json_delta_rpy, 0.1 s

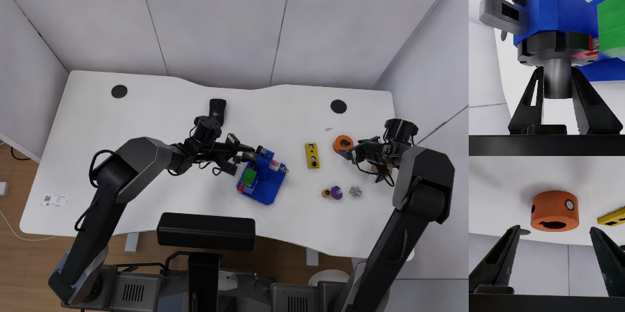R 470 -386 51, 49 30 -82, -51 86 1, 75. L 395 -59 93, 22 -85 -49, -65 24 -72, 26. Camera 40 -35 947, 37 2 -93, 9 -100 1

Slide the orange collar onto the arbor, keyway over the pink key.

{"right": {"position": {"x": 1.0, "y": 0.6, "z": -1.8}, "grip": 0.82}, "left": {"grip": 0.15}}
